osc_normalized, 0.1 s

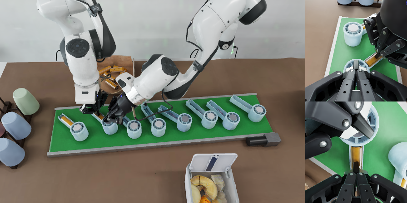R 508 -238 67, 2 0 -100, 71 -70 1, 0. L 564 -191 100, 10 -66 -74, -99 -14 -1, 0. Camera 1055 -47 880, -59 4 -80, 4 100 2

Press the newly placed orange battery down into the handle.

[0.001, 0.000, 0.017, 0.000, 0.000, 0.000, 1.00, 0.000, 0.000, 0.000, 0.005, 0.002, 0.002, 1.00]
